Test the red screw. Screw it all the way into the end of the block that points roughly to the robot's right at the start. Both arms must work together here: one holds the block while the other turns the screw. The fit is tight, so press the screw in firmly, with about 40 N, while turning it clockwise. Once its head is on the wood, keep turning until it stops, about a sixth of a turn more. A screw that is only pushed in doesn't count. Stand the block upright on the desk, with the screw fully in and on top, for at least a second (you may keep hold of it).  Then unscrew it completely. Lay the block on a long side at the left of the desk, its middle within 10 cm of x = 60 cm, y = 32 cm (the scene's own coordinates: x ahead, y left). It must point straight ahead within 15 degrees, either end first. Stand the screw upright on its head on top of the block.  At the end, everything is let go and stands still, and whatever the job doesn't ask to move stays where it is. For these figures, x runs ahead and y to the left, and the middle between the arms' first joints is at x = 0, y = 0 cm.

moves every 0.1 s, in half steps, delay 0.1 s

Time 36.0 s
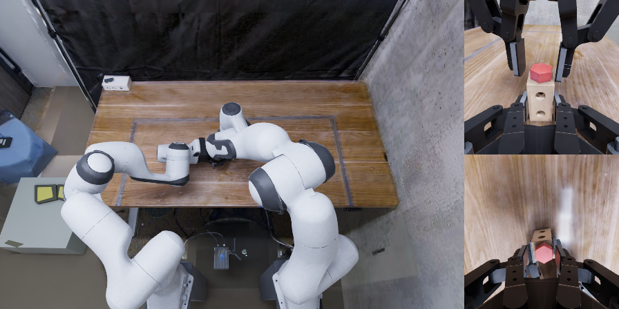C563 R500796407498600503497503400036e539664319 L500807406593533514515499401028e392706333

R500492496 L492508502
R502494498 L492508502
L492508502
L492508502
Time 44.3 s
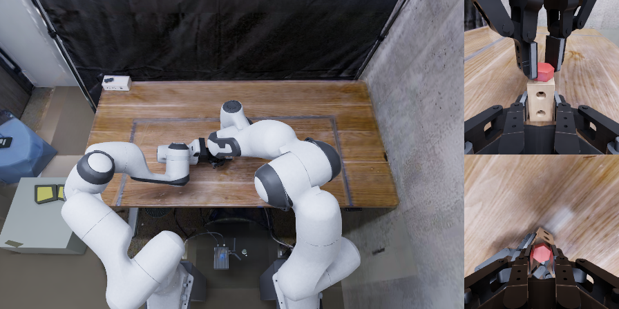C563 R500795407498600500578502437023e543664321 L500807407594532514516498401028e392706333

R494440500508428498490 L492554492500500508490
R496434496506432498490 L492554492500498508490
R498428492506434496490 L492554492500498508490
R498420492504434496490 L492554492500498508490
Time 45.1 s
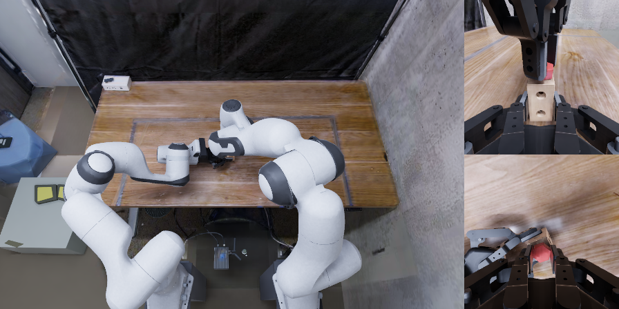C563 R501795406499600499597500476023e546664321 L501807406594531514515498401028e392707333

R496400496508480500490 L492520502502498508490
R496400496510482500490 L490516504502498508490
R494400498510484500490 L490510504502498508490
R494402498510484500490 L490506506502500506490
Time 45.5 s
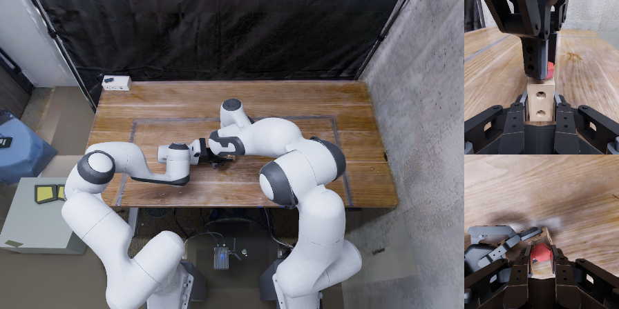C563 R501794406500600498597500477023e546664321 L501807406594531513515498401028e392707333

R494404498510484500490 L490506504502498506490
R492406498510484500490 L488508503502498508490
R492410496510484500490 L488510503502498508490
R494416496510484500490 L490508502502500506490
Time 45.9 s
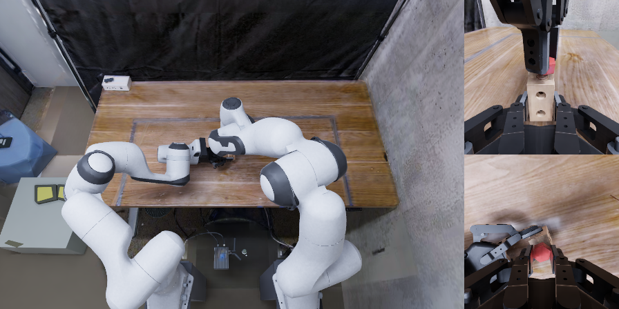C563 R500790406500600499598500479022e547662319 L501807406594532514515499401028e392707333

R502434498508488500490 L494502502
R510460502508492500490 L494502502
R516486507506496500490 L494502502
R514502509 L494502502
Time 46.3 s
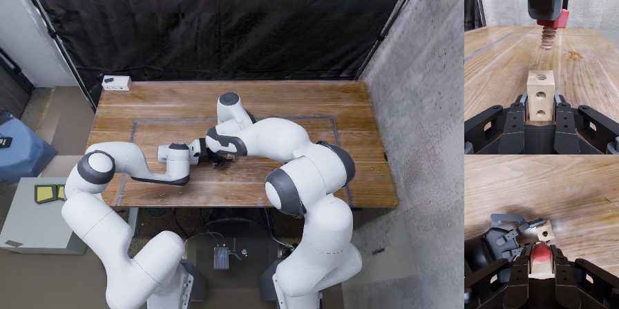C563 R500780405500600502599501484022e549658314 L501807406594532514515499401028e392707333

R504512510 L494502502
R496510510 L494502502
R490508510 L494502502
R490506510 L494502502
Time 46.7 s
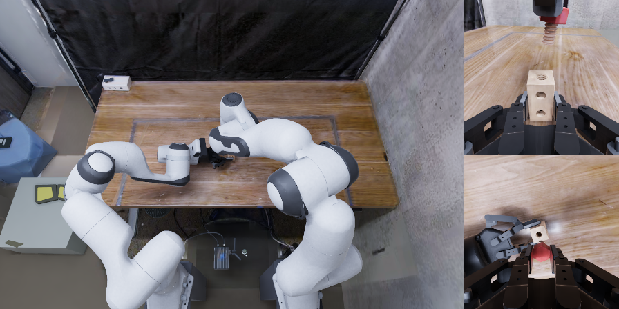C563 R501781405499600503599501485022e549658314 L501807406594532514515499401028e392707333

R492506508 L494502502
R494506508 L494502502
R494504506 L494502502
R494500506 L494502500
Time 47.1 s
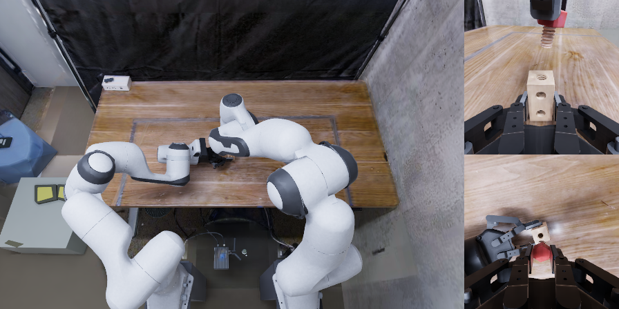C563 R501782405499600503599501485022e549658314 L501807406594532514515499401028e392707333

R496498506 L494502500
R496498504 L494502500
L494502500
L494502500
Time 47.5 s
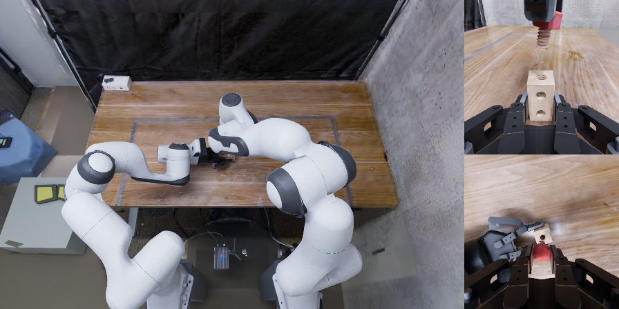C563 R500782406499600503599502485022e549658315 L501807406594532514515499401028e392707333

L494502500
R504500498 L494502500
R504500498 L494502500
R504500498 L494502500
L494502500
L494502500
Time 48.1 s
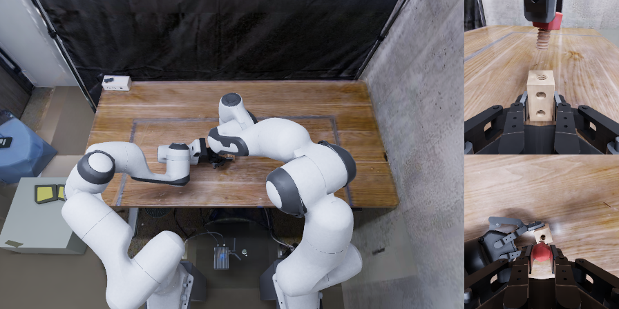C563 R500782406499600503599501485022e549658315 L501807406594532514515499401028e392707333

L494502500
L494502500
L494502500
L494502500
R498492500496496508490 L482484501
R498486502491492516490 L472466501
R498480504487488525490 L458452500487498511490
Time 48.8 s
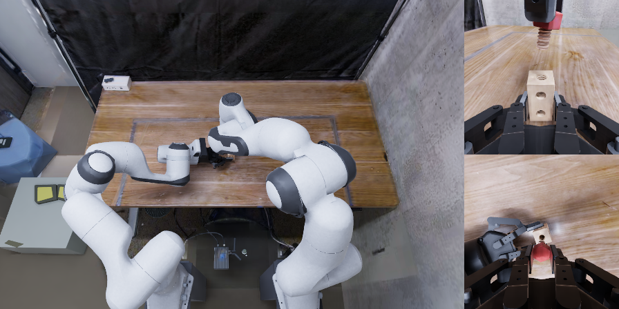C563 R500782406498600501599502484022e550658315 L500807407594532514516499401028e392705333

R500476506485486529490 L446436498471498517490
R500474508485484531490 L440434491459498522490
R496474506484484533490 L437434483451500526490
R490476506484484535490 L437450475449502530490
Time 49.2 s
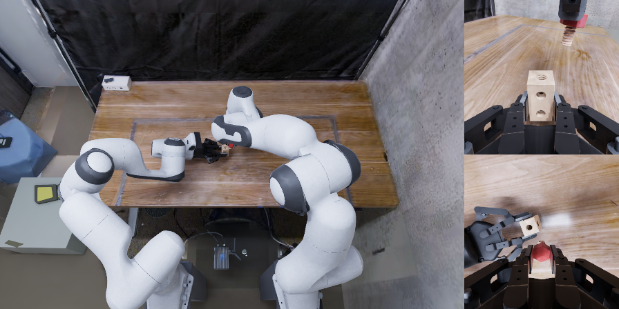C563 R501778407483598492598516489022e553659316 L490802412589543514522485404028e397694330

R488478505486484535490 L437462471447500530490
R486480507486484535490 L437472473447498530490
R484480507488484536490 L439478479449494530490
R480482507488484538490 L439480485449492528490
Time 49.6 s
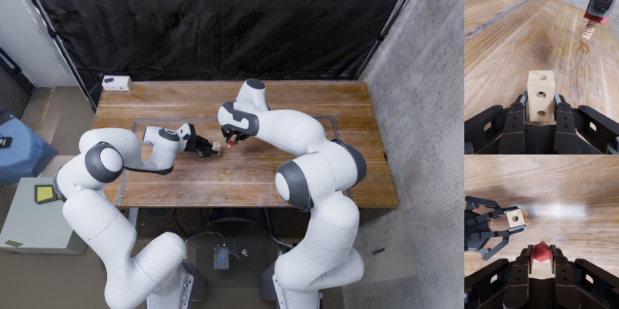C563 R501774407470594484595529494022e556659318 L479801412581559505530467411028e406682329

R476482507488484538490 L438482489451488528490
R474484507490484538490 L440482489451486528490
R470484507490486538490 L440482489451486530490
R468486507490486540490 L440480489453484530490
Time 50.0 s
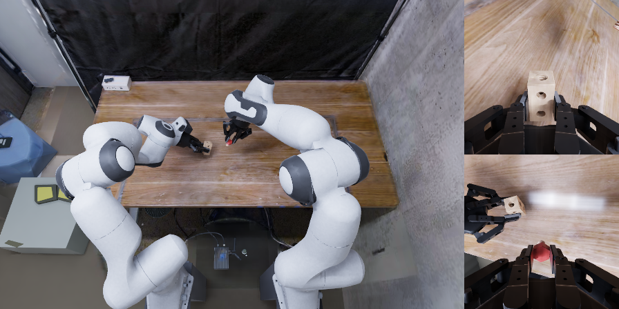C563 R499772407459588477591541497022e558661321 L469801413572570499542456421028e412677329

R468486505490486540490 L440480489453482530490
R468488505492486542490 L438480489455480532490
R468488507492488542490 L438482489456478532490
R468490505494488542490 L438482489456478534490
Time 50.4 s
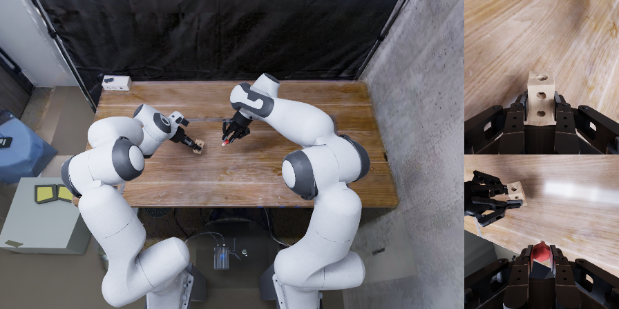C563 R495771407447579469584555499022e561664326 L459801415560580492558450435028e418675329

R468490505494490542490 L438482489458476534490
R466488504494490542490 L436482489458474534490
R466488504494490542490 L436484489460472536490
R466488504494490544490 L435484487462472536490
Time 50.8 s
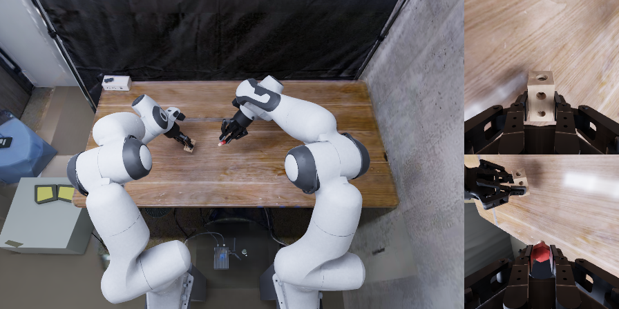C563 R492771406437568463574567499022e564669330 L449801417546588485574453452028e423674331

R468488505494492544490 L435484487464472538490
R468488507494492544490 L434484489466470539490
R468486507496494544490 L434486489466468539490
R468486507496494546490 L434488491468468541490
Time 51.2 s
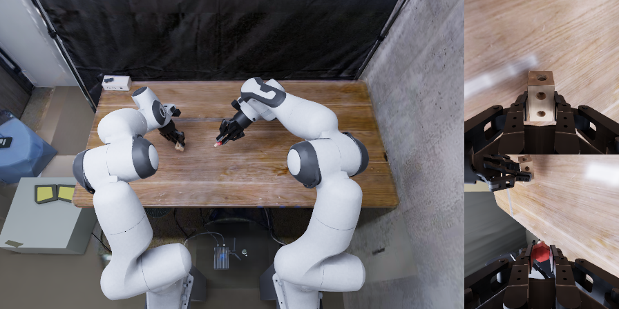C563 R488771405429555457562578498022e566674335 L438800419531593480588464469028e427675332

R468484507496494546490 L434494493470468541490
R470484507496496546490 L438500493472466541490
R470482509496496546490 L442508495474466543490
R470482509498498546490 L450520494476466543490
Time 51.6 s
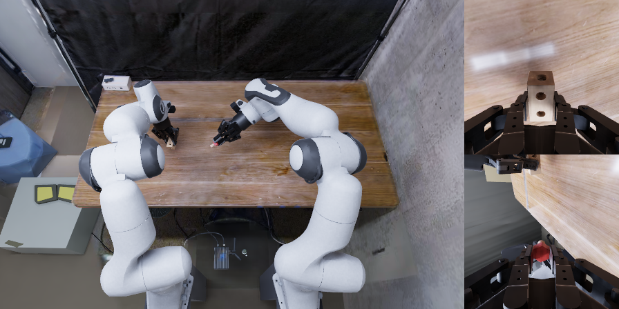C563 R484771404422539452546589497022e569681340 L427799420512596474598484488028e431676334

R469480511498498546490 L460528492476466543490
R469480511498500546490 L476536489481474531490
R471478511498500548490 L487540487485482519490
R471478511496502548490 L493542486488488509490
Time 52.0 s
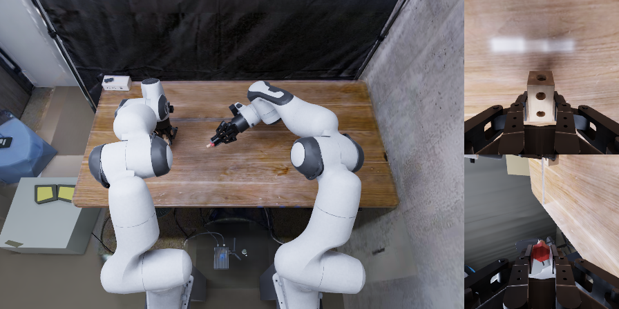C563 R481771404418526449533594495022e571688344 L424803421502595470600497498028e434680337

R473478511496502548490 L491544484490492506490
R473476511496504548490 L489540487492492506490
R473476513498504548490 L490538490492494506490
R475474513498504548490 L492526490494494504490
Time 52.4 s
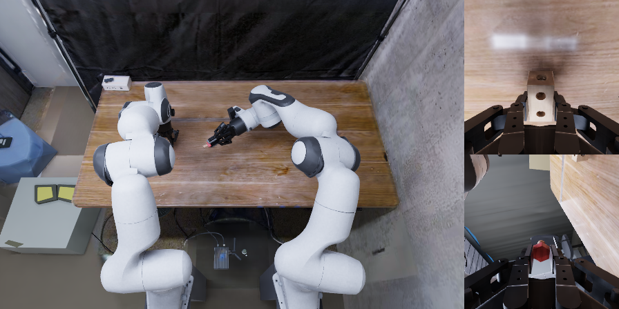C563 R477771403415509447516598491022e573696348 L424808420502595469600498499028e434683339

R475474515498506548490 L494516492494494504490
R477474515496506548490 L494508492494494504490
R477474517496508548490 L494504490494494504490
R479472517496508548490 L495506488494494504490
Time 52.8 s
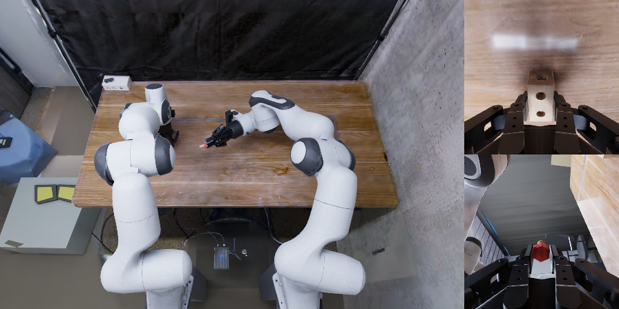C563 R474770402416493447499599488022e574705351 L424810420502595469600498499028e434684340

R479472517496510548490 L495506488494494504490
R485472519498510538490 L495504488494494504528
R493472520501510528490 L497504488494496502528
R499472522503508520490 L498504490494498500528
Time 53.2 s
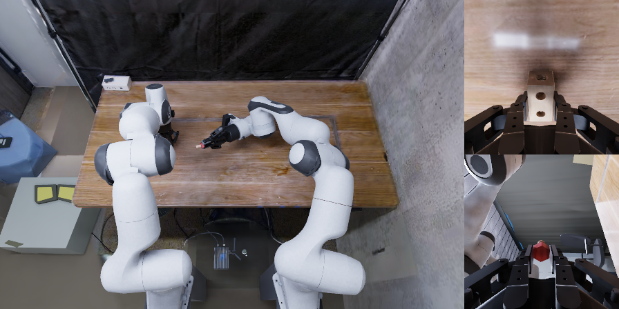C563 R471771401417479448485598484022e574713353 L423810419500595467600500501036e434684340

R503468522503508516490 L500502494496498500520
R503466520503508514490 L500498500498500498508
R503468518503508512490 L500494504
R503476512502506510490 L502494504
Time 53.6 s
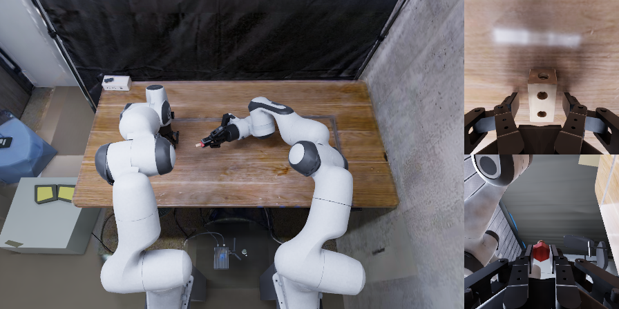C563 R471768403417476449481597486022e574715353 L423811419501594466600500502056e434685340

R502486506502504506490 L502494502
R500496502
hold
R498504496
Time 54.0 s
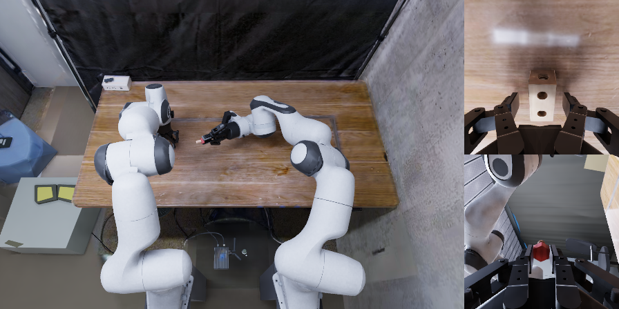C563 R472767404417475450478597487022e575715353 L423810419501594466600500502056e434685340

R498502496
L500474496
L500446496
L506422494508510490500
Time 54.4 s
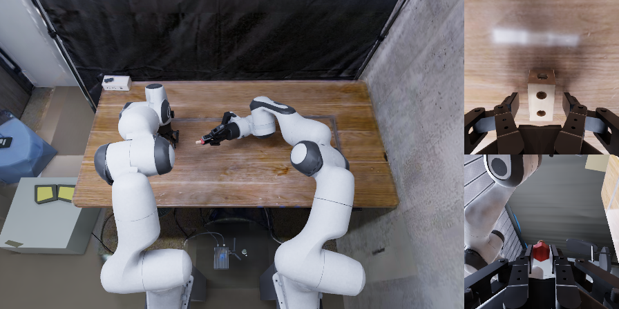C563 R471767404417474450478597487022e575715353 L423809419501594466600499502056e433683339

L512402491517520481500
L527398477523526473500
L540404458526530467500
L553416444530530465495
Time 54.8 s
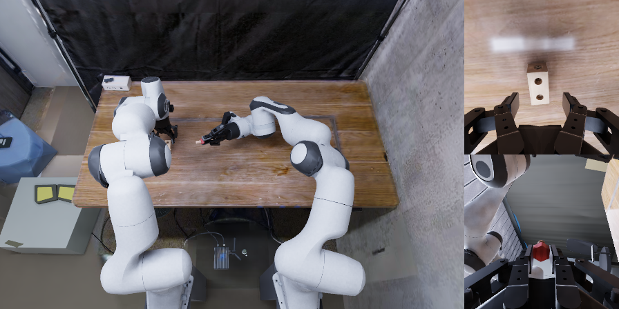C563 R471767404417474450478597487022e575715353 L425797421506596472599491490056e432677334

L561424437532530465495
L563430433534530467494
L563432431534530467500
L561432433535530470500
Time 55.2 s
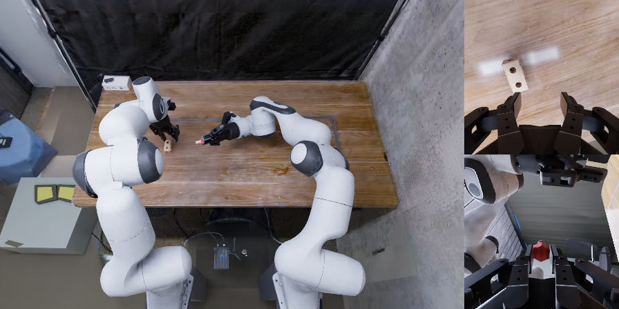C563 R471767404417474450478597487022e575715353 L435785415520597485592476469049e431664322

L557432433537528474500
L555432434539528476500
L553432434539528478500
L551432434541526480500
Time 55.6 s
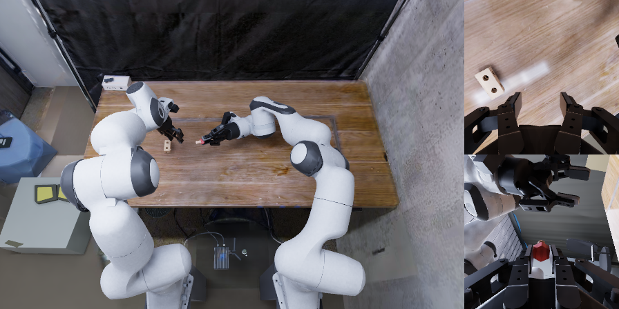C563 R471767404417474450478597486022e575715353 L443777411531595496583471452049e433656311

L549432434541526482500
L545434436543524484495
L543434434545524486495
R500504502 L543438436545522488495
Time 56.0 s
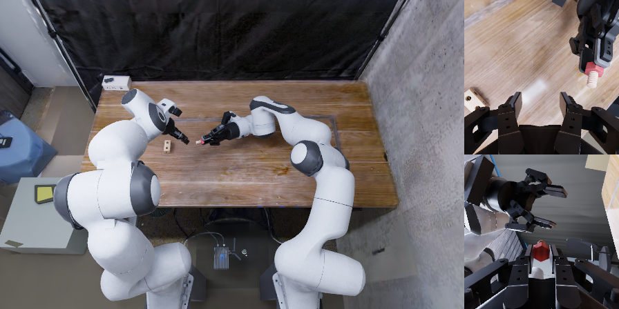C563 R471766404417474450478597487021e575714353 L453765405543590510569474432044e437650297

R500504502 L539442438544522490500
R500504502 L522462449534514494500
L524480459534512496500
L527496471536512494500
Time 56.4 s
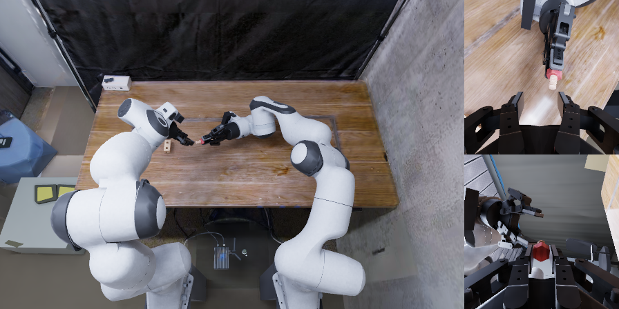C563 R471767404417475450478597487021e575714353 L458759400549585518560482422043e441647289

L523506477530508495500
L519518481530508497500
L511522486530508497500
L506522490532508497500
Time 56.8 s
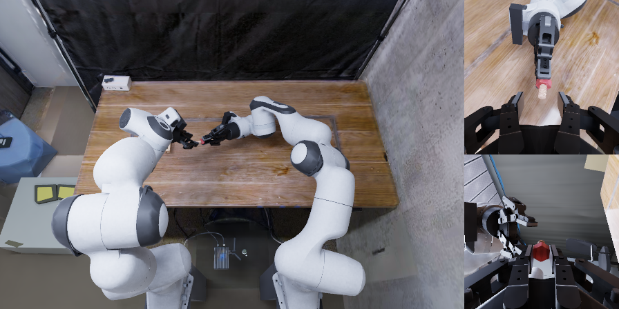C563 R471767404417475450478597487021e575714353 L463759400555580526553491415043e442646286

L499520488524504501500
L494524490514498503500
L494524492508494502500
L496526494504494502500
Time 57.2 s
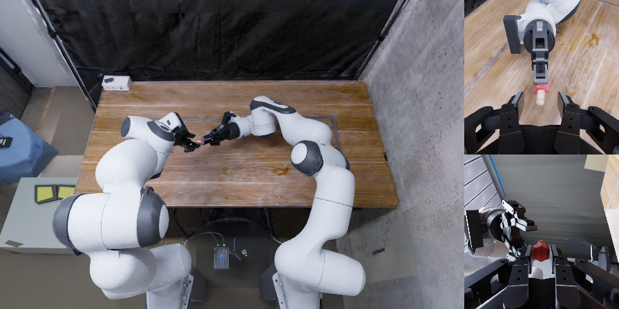C563 R471767404417475450478597487021e575714353 L465760400557577530549498413043e442646286

L498530496504494502500
L498534496502494502500
L496532496502492502500
L492528496502492502500
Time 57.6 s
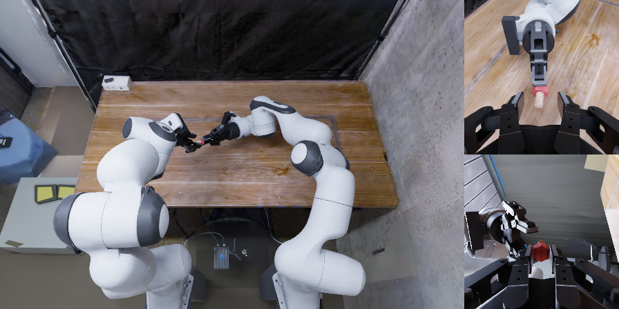C563 R471767404417475450478597487021e575714353 L466762400557577530548498413043e442646287

L490522498504492502500
L488520497504492502500
L488518497504494502500
L488518495504494502500
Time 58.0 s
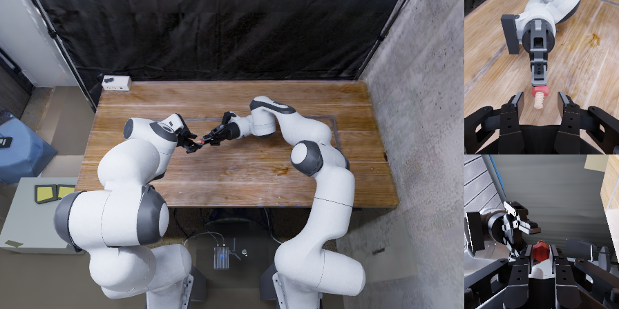C563 R471767404417475450478597487021e575714353 L466762400557576531549499413043e442647288

L490518494
L492514492
L494508494
L496500498
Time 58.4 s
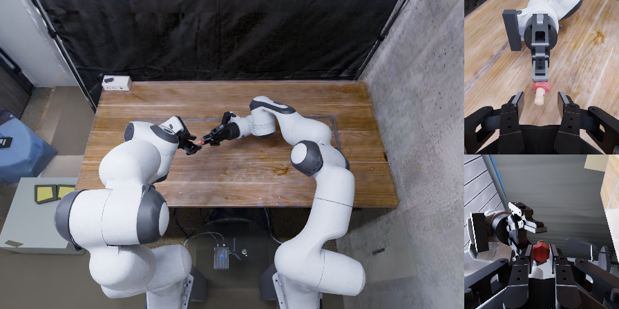C563 R471767404417475450479597487021e575714353 L465765399555577533551500414043e442647288

L498496500
L500494502
L502494502
L502496500
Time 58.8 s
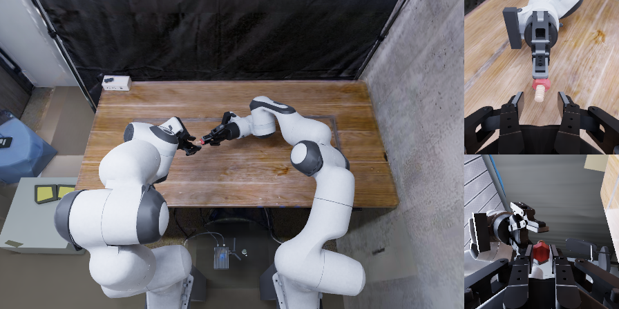C563 R471767404417475450479597487021e575714353 L465765399555577533551500414043e442647288

L502496502
L500496502
L500496502
L500496502
L500496502
L502498502500500500486
L504502504500500500486
L504502504500500500460
L504502504500500500470
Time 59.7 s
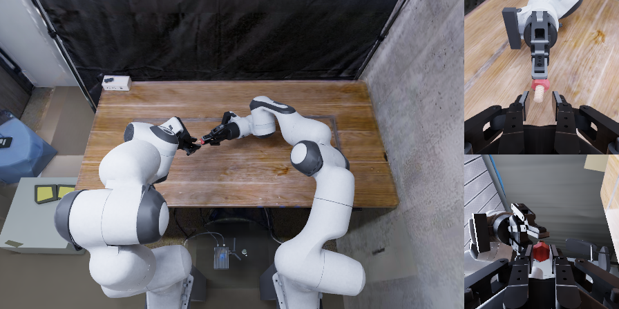C563 R471767404417475450479597487021e575714353 L465765400555577533551501414020e442647288

L502502504500500500472
L504504500498500498487
L504504500498500498488
L504504500498500498488
L504504500
L504504500
L504504500
L504504500
R500500500500500502525 L504504500
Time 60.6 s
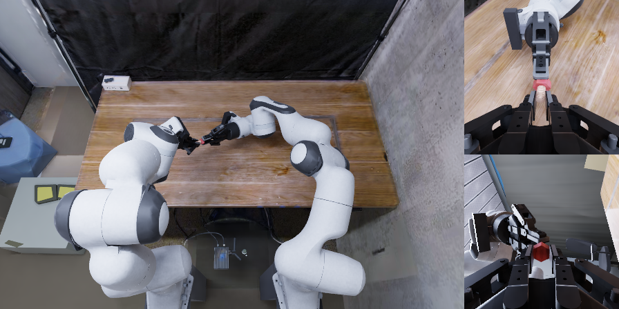C563 R471767404417475450479597486021e575714353 L465765400555577533551501414012e442647289

R500500500500500502525 L504502500
R498500500500500502525
R498500500500500502515
L496498504
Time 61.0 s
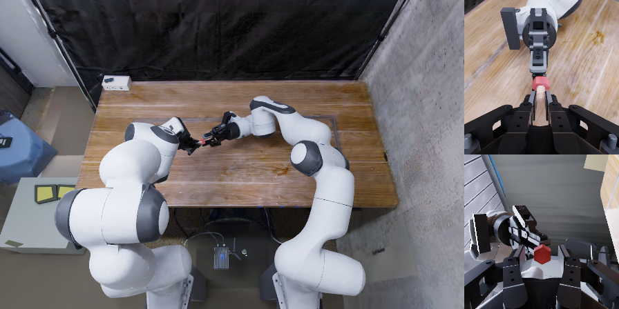C563 R471767404417475450479597486046e575714353 L466766400556576532551499414011e442647289

L496496504
L496496504
L496498502
L496500500
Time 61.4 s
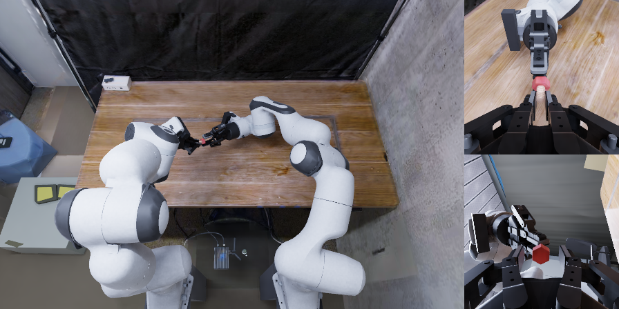C563 R471767404417475450479597486046e575715353 L466765400556576533551500414011e442647289

L496500500
L496500500
R502496498 L496500500
R518502507 L480496491
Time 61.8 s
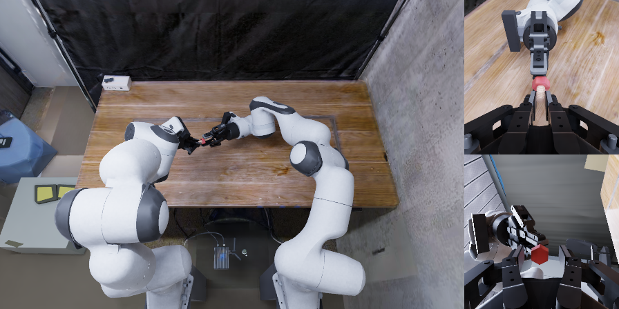C563 R471767404417474450478597486046e575715353 L466765400556576533551500414011e442647289

R531506515 L467492480
R549510524 L447496484491500516490
R561514529 L433502483483502529490
R573514533 L426512499476502541490
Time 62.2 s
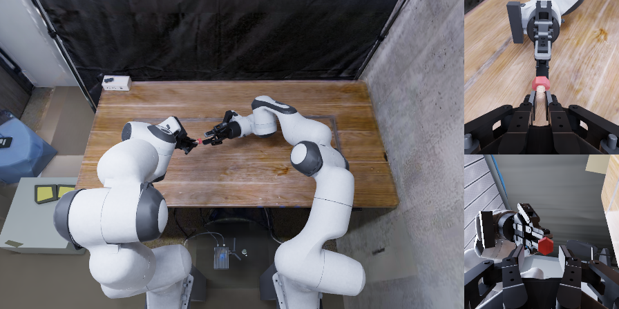C563 R475767407417473452476596487046e576717353 L460767399552580530551499414011e441647289

R578514536 L427516519474500547490
R582508538500496496500 L430524537476500549490
R584502540500496496500 L432536549474500549490
R584498540500494494500 L431546557474500547490
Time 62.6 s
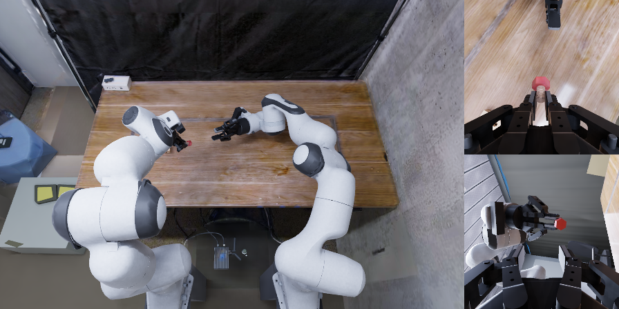C563 R486768414416472453475596487046e579721353 L449768401530594517551500414011e440648293

R582498540500494494500 L429552561472500547490
R559502525500494494500 L429554559472500545490
R534506512500494494500 L431550559470500547490
R514510499500494494500 L433546559470502547490
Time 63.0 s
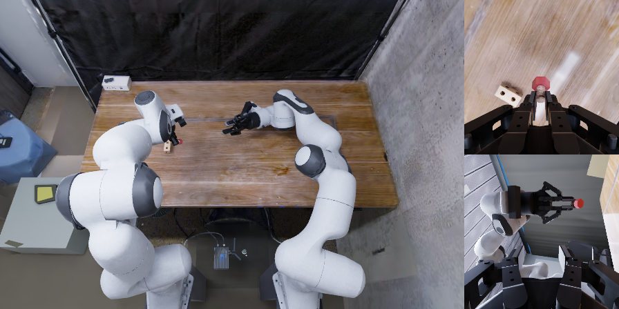C563 R496766420416472453475596487046e581725353 L437777409504600502552500414011e436654307

R502510490500492494500 L435542559470502549490
R501508488500492494500 L437540557470502551490
R500504490500492494500 L439542555472500551490
R500502494500494496500 L460528542480500539490
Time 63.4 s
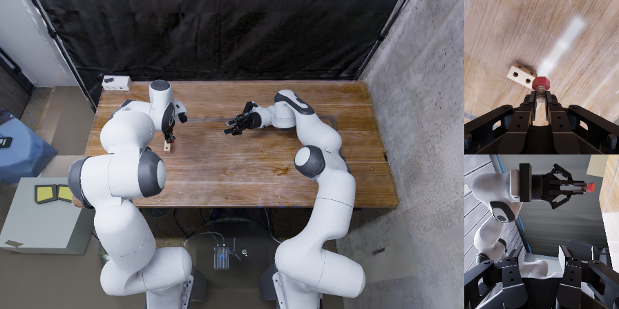C563 R496767419417473451476596487046e580726353 L428783414484598488551498414011e436660318

R502502498 L468530537480500539490
R504504498 L473528529480502541490
R504504500 L475518523484502535490
R502504500 L483518521484502537490
